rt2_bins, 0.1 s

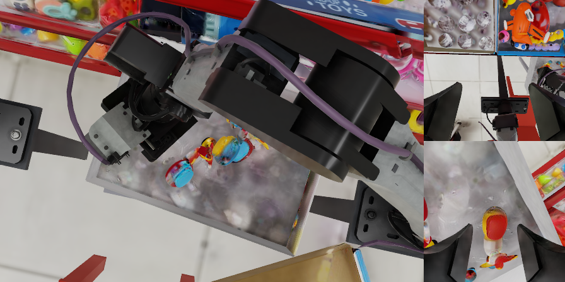R 80 87 63, -34 36 -87, 58 80 10, 59. L 276 360 538, 45 1 -89, 3 -100 1, 87. Camera -5 5 948, 7 -2 -100, 22 -98 4

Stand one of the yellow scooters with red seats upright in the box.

0 128 128 128 128 128 128 79 128 128 128 128 128 128 0
